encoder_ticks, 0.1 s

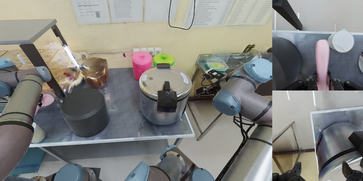R joints 44 -127 111 -94 -71 -42, 368 -373 421, 46 0 -89, 0 100 0, 87. L joints 116 -93 99 -96 -87 21, 362 645 295, -1 4 -100, -10 99 4, 23. Camera -85 -9 916, 69 3 -72, 4 -100 0
2547,604,3316,980,1243,1569,87,3365,993,3173,952,1055,2282,23

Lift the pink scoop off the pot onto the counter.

2547,604,3316,980,1243,1569,87,3364,1054,3314,752,1055,2282,0
